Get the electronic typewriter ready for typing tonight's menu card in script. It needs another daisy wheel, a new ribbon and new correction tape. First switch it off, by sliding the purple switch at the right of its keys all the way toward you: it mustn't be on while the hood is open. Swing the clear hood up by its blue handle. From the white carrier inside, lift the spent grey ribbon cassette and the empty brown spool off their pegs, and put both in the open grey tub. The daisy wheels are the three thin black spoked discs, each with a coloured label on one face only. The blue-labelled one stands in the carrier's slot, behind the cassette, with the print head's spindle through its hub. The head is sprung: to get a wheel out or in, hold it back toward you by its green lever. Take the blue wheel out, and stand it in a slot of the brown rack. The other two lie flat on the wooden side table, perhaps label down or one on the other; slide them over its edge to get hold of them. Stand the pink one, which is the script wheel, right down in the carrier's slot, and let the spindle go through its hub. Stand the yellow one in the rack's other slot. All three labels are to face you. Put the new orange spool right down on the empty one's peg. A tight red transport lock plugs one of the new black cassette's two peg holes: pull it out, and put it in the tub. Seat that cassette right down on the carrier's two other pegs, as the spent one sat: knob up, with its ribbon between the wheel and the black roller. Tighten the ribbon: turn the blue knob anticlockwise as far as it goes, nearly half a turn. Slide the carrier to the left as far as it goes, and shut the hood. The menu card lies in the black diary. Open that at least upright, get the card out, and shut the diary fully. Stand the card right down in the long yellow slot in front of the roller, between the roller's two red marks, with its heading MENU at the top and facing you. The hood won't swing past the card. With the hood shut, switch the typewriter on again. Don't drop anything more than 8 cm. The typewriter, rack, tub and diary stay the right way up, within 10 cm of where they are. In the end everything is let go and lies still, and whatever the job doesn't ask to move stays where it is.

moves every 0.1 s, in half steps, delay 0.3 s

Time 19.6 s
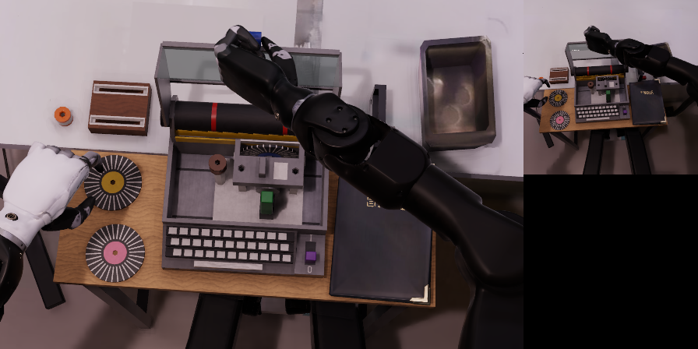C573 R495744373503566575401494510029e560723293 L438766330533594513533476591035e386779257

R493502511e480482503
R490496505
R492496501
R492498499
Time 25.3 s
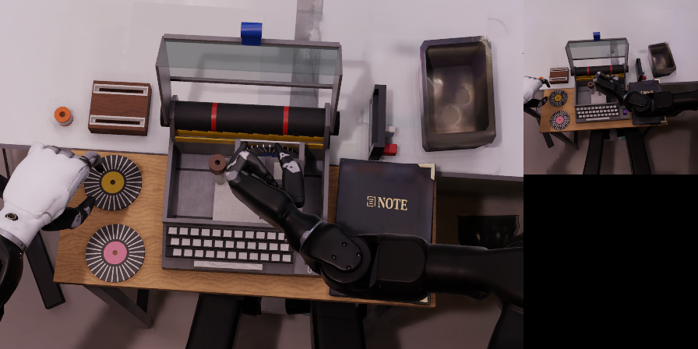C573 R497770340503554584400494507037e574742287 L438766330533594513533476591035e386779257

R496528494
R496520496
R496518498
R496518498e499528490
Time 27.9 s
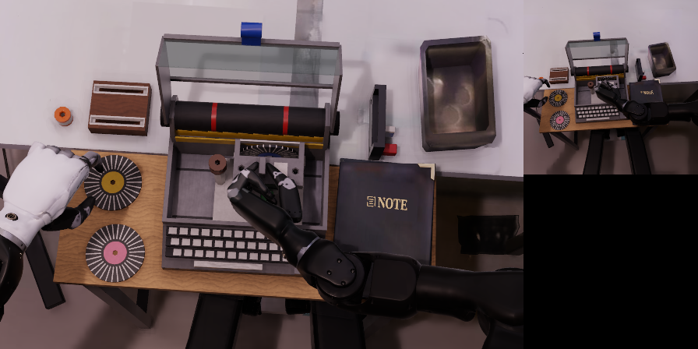C573 R497781339503553585401493508009e574755283 L438766330533594513533476591035e386779257

hold
R504480502
R506460504
R504448504
R500440502
R508442501502506502496
R518442501500514504496
R537450491495522510496
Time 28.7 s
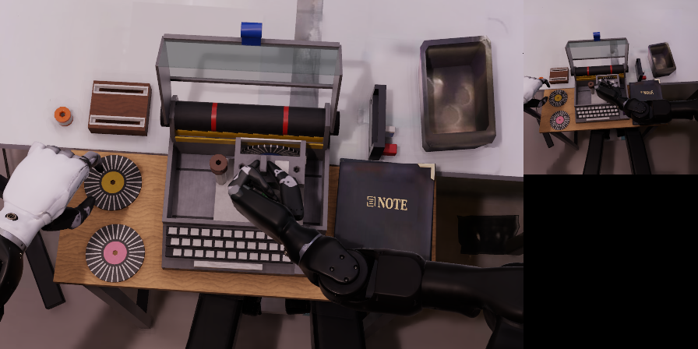C573 R497775339503555583400493508009e575751284 L438766330533594513533476591035e386779257

R553458482491530515496
R567466479489532513496
R571472481489530513496
R555478488495522508496e527506484
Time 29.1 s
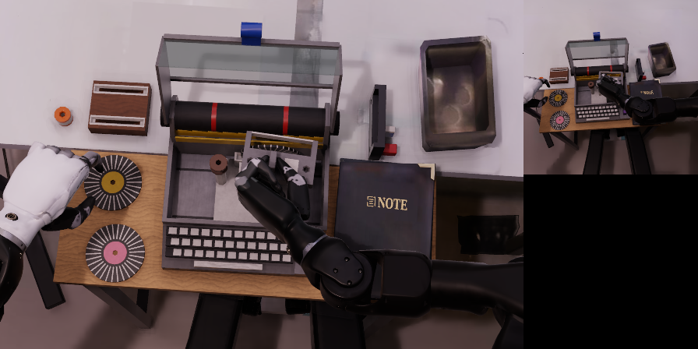C573 R504767337512560579403489523009e577748284 L438766330533594513533476591035e386779257

R558480494495522508496e527508482
R570486493491526511496
R564486495493524509496
R565486507495524508496
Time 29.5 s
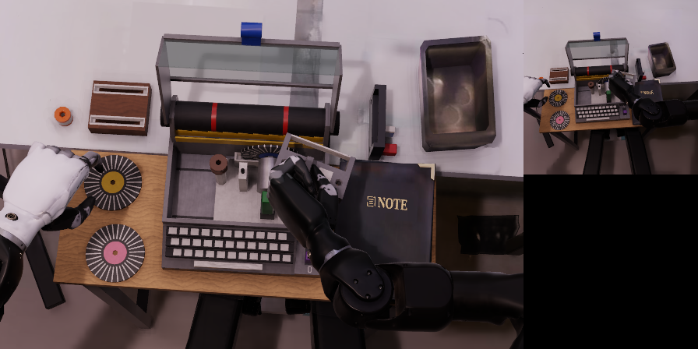C573 R515764333520567571410484540009e583748281 L438766330533594513533476591035e386779257

R569488515495526510496
R567490517495526508496
R566492527495528508496
R569490539493530509496
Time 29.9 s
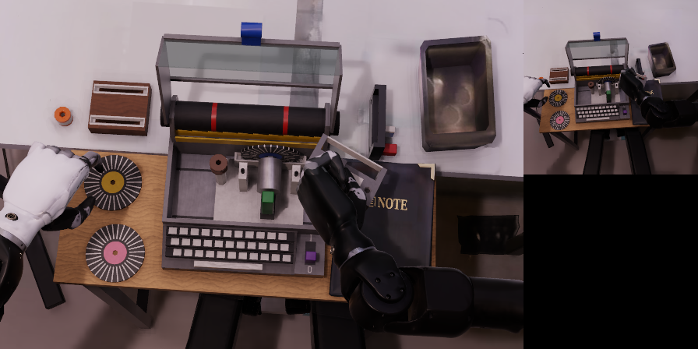C573 R528763333526573563419482555009e587748279 L438766330533594513533476591035e386779257

R563490537494526506496
R557488544497526508496e504500498
R556494550495530510496e496504502
R547500545495526508496
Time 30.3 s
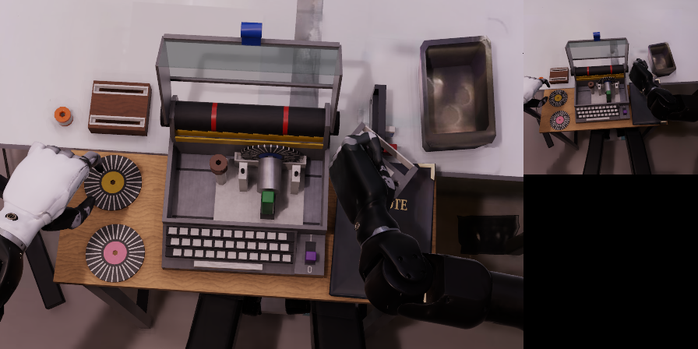C573 R539763338532579552430482569009e590747277 L438766330533594513533476591035e386779257

R543504545494524506496
R548500551495526508496
R546496553497526510496
R546496555497524510496
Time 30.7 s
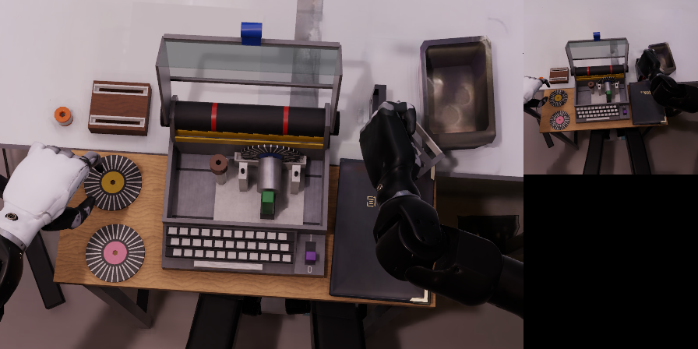C573 R550765347536584542445483582009e590746277 L438766330533594513533476591035e386779257

R546500557495526510496
R542500551497526508496
R538500551497526508496
R538506555493526511496
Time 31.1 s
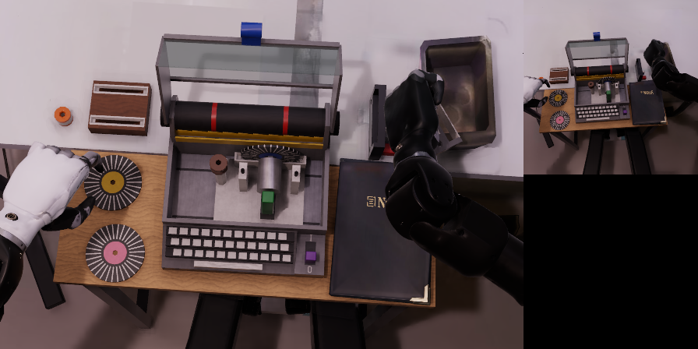C573 R560767357536588531462484591009e586745280 L438766330533594513533476591035e386779257

R532502546495522508496
R530504546495526508496
R532512552493532513496
R523518542495530512496
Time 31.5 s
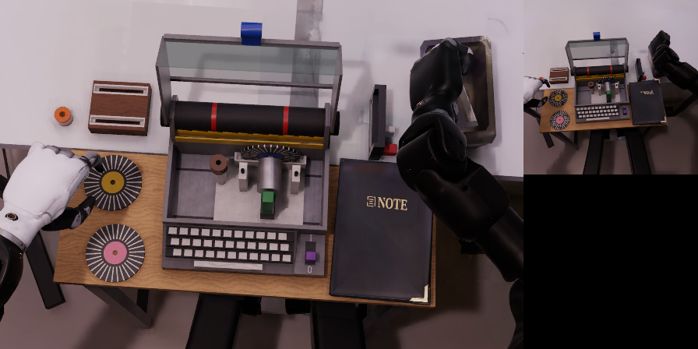C573 R569769365535592520480487597009e579744284 L438766330533594513533476591035e386779257

R508522529495524508496
R497536514496510504496
R492546505
R496552500
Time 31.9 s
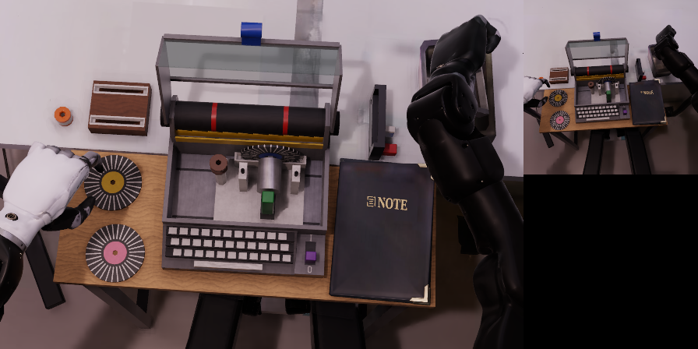C573 R576774373531595509501491600009e569743289 L438766330533594513533476591035e386779257

R500554496
R500532498
R498524500
R500522502
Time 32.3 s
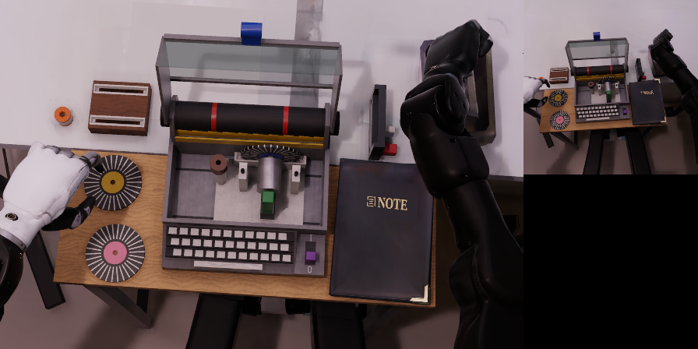C573 R575784373529595508502491600009e564746290 L438766330533594513533476591035e386779257

R500524500
R500518498
R500514500
R500510504
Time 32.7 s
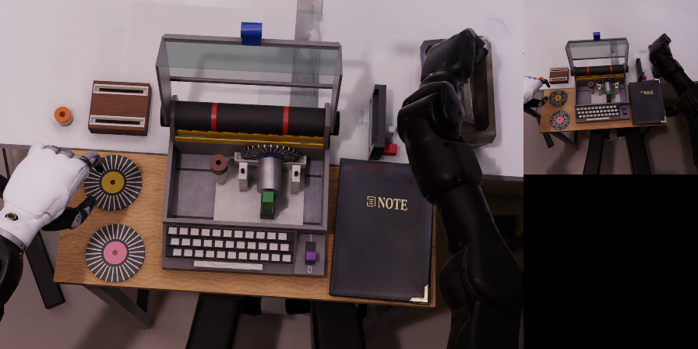C573 R575789373529595508502491600009e561748289 L438766330533594513533476591035e386779257

R500512504
R498512502
R496510502
R496506502
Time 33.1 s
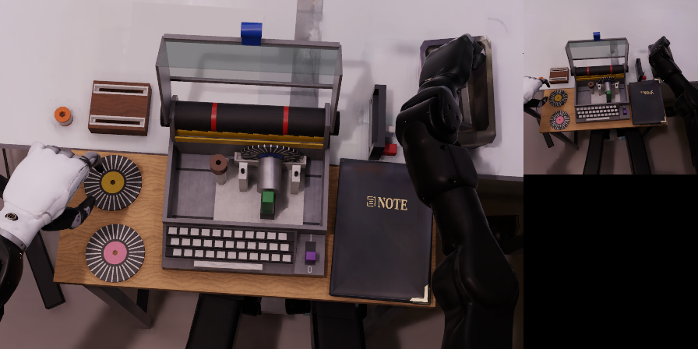C573 R575792373529595508502491600009e559750289 L438766330533594513533476591035e386779257

hold
R498496502
R500496502
R502496502
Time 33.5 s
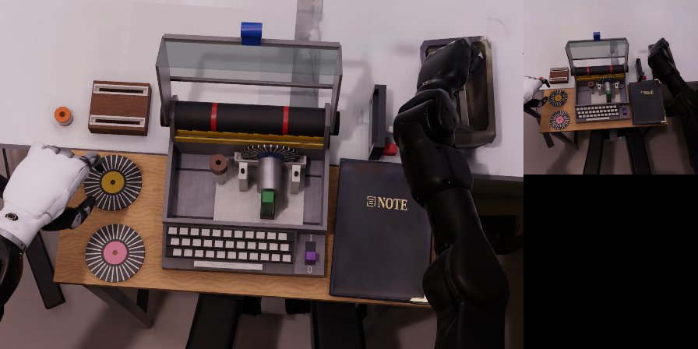C573 R574794373529596507502492600009e557750290 L438766330533594513533476591035e386779257

R500496502
R500496502
hold
hold
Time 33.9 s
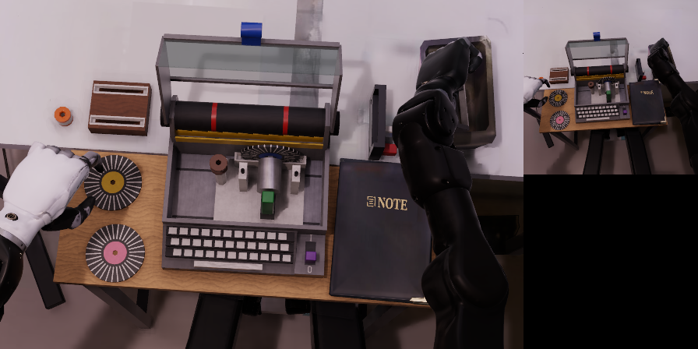C573 R575794373529595507502492600009e557750290 L438766330533594513533476591035e386779257

hold
R500498502502500500520
R500500500500500500520
R502502500500502500509
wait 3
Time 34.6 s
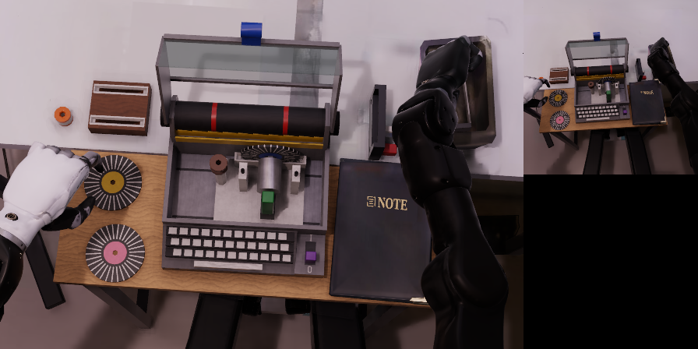C573 R575794374530595508502491600017e557750290 L438766330533594513533476591035e386779257

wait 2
R500476500
R502452500
R504440504
R510438503
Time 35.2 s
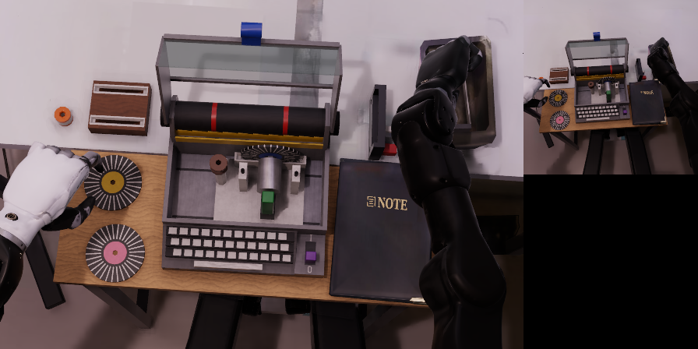C573 R574793373530595507502492600017e557749290 L438766330533594513533476591035e386779257

R510442501
R506444502
R506462502
R504482502
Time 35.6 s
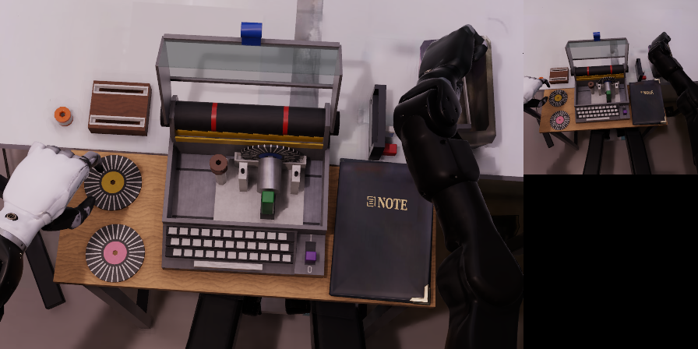C573 R574782374530595508502491600017e562746290 L438766330533594513533476591035e386779257

R504496500
R502502498
hold
R480500475499492510524
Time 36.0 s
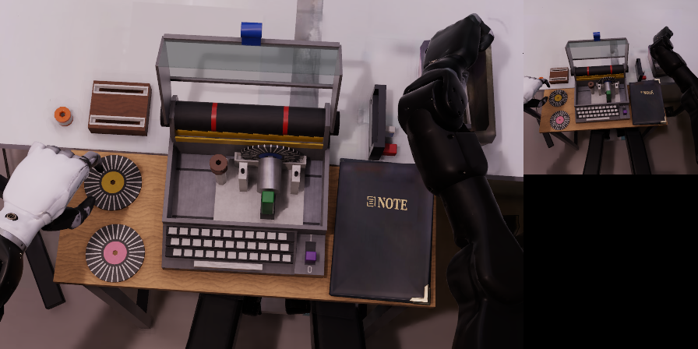C573 R574778374530595509502490599017e564743290 L438766330533594513533476591035e386779257

R460500453497486518524
R477502460499488514512
R485502457499490514500
R470498450499488518500
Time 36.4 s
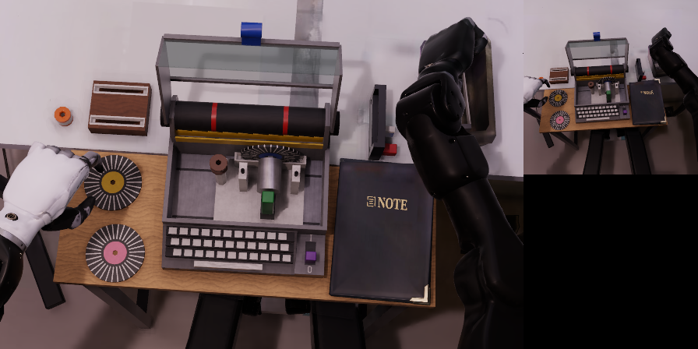C573 R568777370523597509497491600037e568745288 L438766330533594513533476591035e386779257

R460494445501484520500
R481498465501492510500
R483500465499494510500
R467496454499490516500
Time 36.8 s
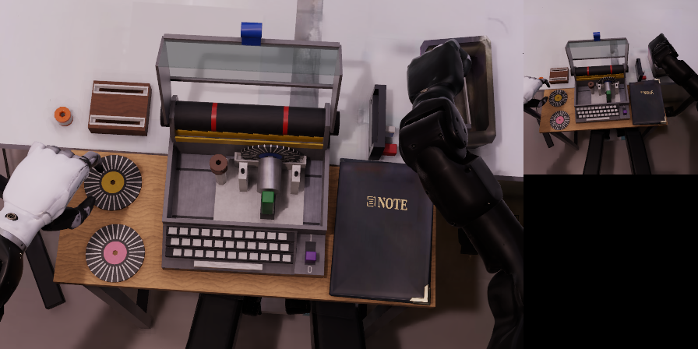C573 R562777362510599511488490599037e578748284 L438766330533594513533476591035e386779257

R456492445501484518500
R477498466501490510500
R477500466499492510500
R461498457497490516500
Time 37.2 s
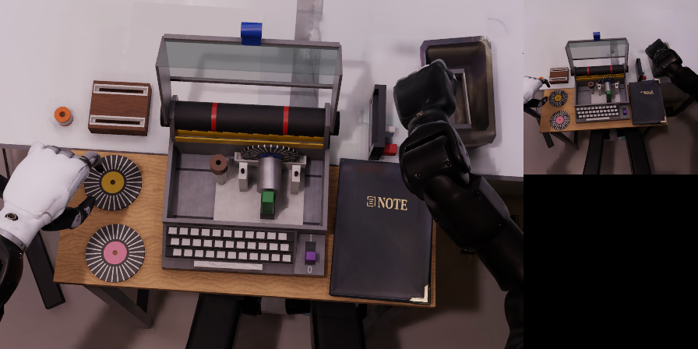C573 R555776354500599511481489598037e583751280 L438766330533594513533476591035e386779257

R448496450499486518500
R470500468501492510500
R468500472499492510500
R451498468497490514500
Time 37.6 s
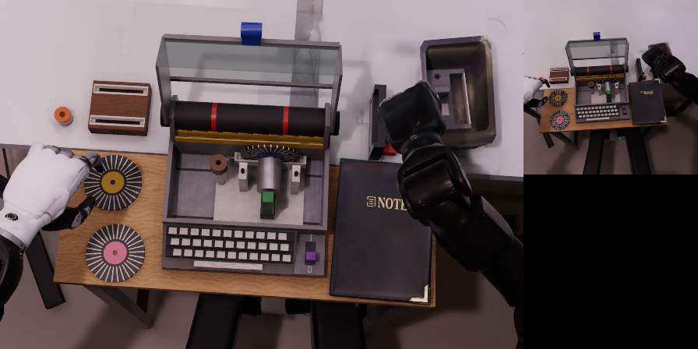C573 R548775346489599511475487596037e585754277 L438766330533594513533476591035e386779257

R437496461497488518500e484530495
R454500471499492512500e484528497
R446502480497492512500
R435498483495490514500
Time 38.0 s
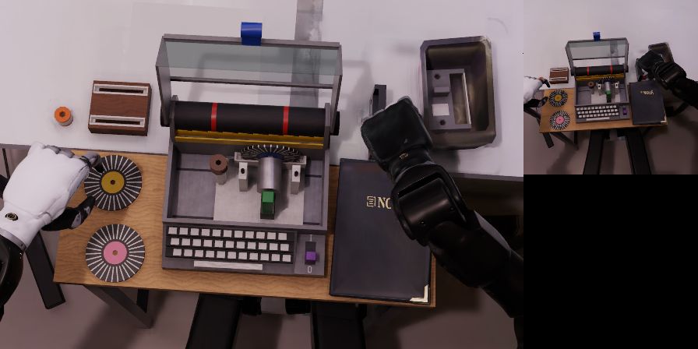C573 R540774341480598509470485594037e585757276 L438766330533594513533476591035e386779257

R422492482495488516500
R447494488497492510500
R446496496497494510500
R434498499493494513500
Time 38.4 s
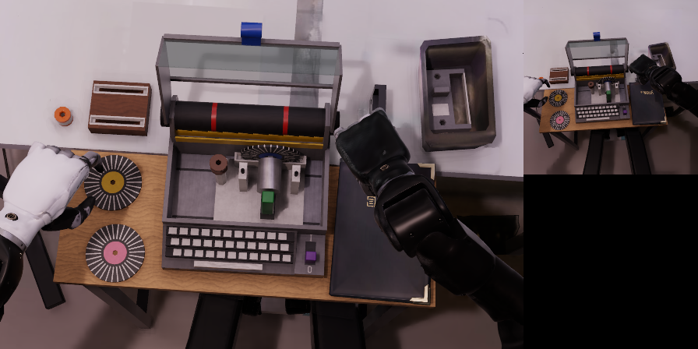C573 R529775337471596505465485593037e580761277 L438766330533594513533476591035e386779257

R420498500493492515500
R416498504493494513500
R414498508491496513500
R412496509489496513500
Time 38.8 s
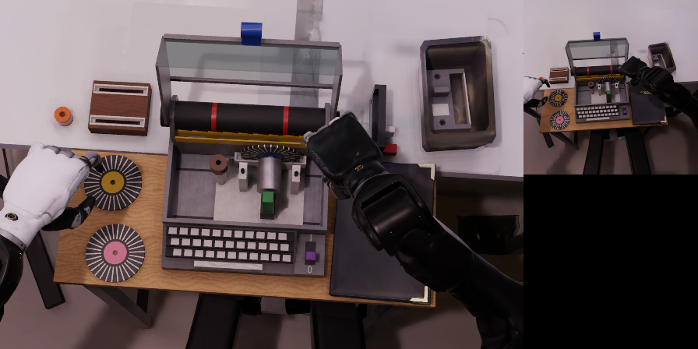C573 R518775337464593500462486592037e573762280 L438766330533594513533476591035e386779257

R442496504493498509500
R442498506492500507500e445504510
R433502511489502509500e431502513
R416504508485500509500
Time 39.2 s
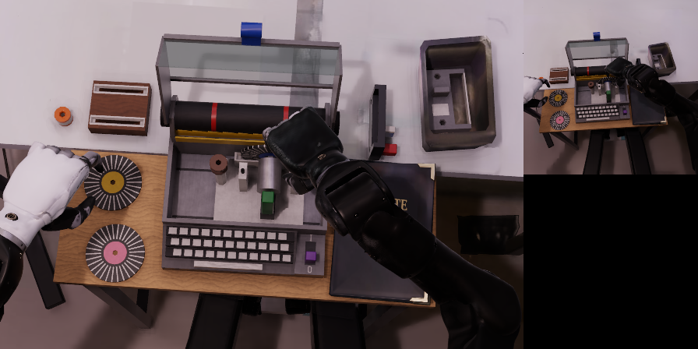C573 R504775338458590493461489592038e562762284 L438766330533594513533476591035e386779257

R414506508483500509500
R423506512485502509500
R443504510488502507500
R466516503492500505500
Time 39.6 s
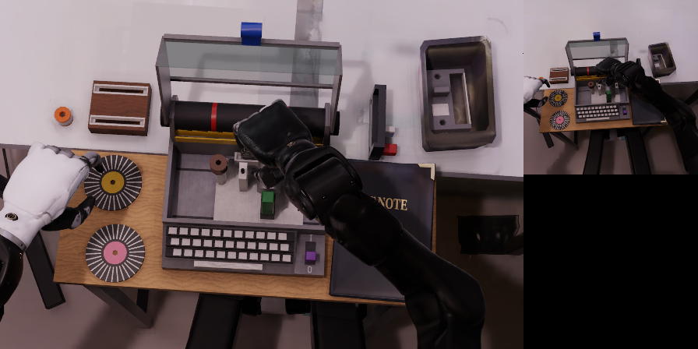C573 R493777341453587485464497593038e551761286 L438766330533594513533476591035e386779257

R484526499
R494532498
R498526498
R498522498e487522489
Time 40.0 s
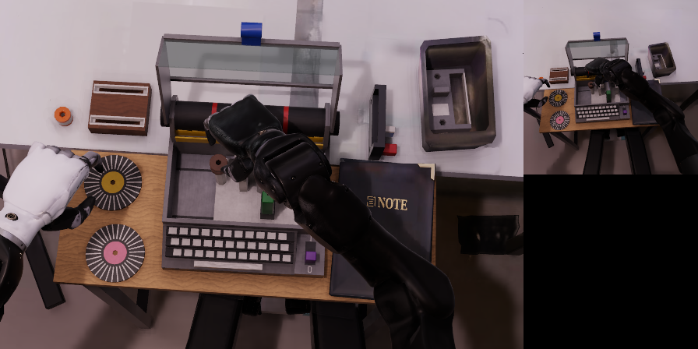C573 R485780342450584481465500594038e543760287 L438766330533594513533476591035e386779257

R498518500e485520489
R496522494
R498522496
R500520500
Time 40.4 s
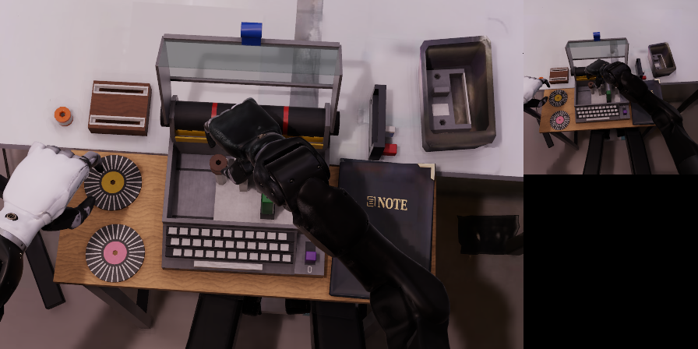C573 R485784342450584481465500594038e542763285 L438766330533594513533476591035e386779257

R500518500
R500512500
R500506500
hold
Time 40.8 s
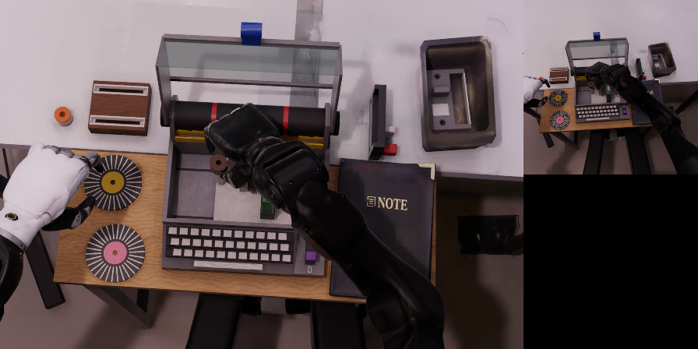C573 R485787342449584480465501594038e541765284 L438766330533594513533476591035e386779257

hold
hold
R498500506500502500465
R497496510500502500465
R498496506500500500486
